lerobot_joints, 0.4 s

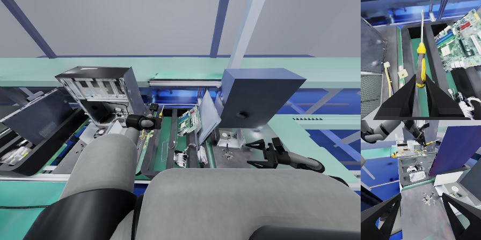R joints 56 38 56 -132 36 -1 -91, 291 -266 137, 32 88 -34, 94 -34 0, 90. L joints 13 28 6 -139 35 74 8, 505 215 120, 67 -12 -74, -18 -98 0, 22. Torso joints 698. Base. Camera 63 62 602, 70 1 -72, 1 -100 -1
{"right_j1.pos": 55.5, "right_j2.pos": 38.4, "right_j3.pos": 56.0, "right_j4.pos": -131.8, "right_j5.pos": 35.7, "right_j6.pos": -1.1, "right_j7.pos": -90.8, "right_grip.pos": 100, "left_j1.pos": 12.8, "left_j2.pos": 28.4, "left_j3.pos": 6.4, "left_j4.pos": -139.2, "left_j5.pos": 35.1, "left_j6.pos": 74.1, "left_j7.pos": 8.4, "left_grip.pos": 24, "t1.pos": 698.1, "forward.pos": 0.0, "left.pos": 0.0, "turn_left.pos": 0.0}

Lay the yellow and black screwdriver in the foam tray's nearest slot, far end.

{"right_j1.pos": 55.5, "right_j2.pos": 38.4, "right_j3.pos": 56.0, "right_j4.pos": -131.8, "right_j5.pos": 35.7, "right_j6.pos": -1.1, "right_j7.pos": -90.8, "right_grip.pos": 99, "left_j1.pos": 12.8, "left_j2.pos": 28.4, "left_j3.pos": 6.4, "left_j4.pos": -139.2, "left_j5.pos": 35.1, "left_j6.pos": 74.1, "left_j7.pos": 8.3, "left_grip.pos": 6, "t1.pos": 698.1, "forward.pos": 12.8, "left.pos": -15.3, "turn_left.pos": 0.0}
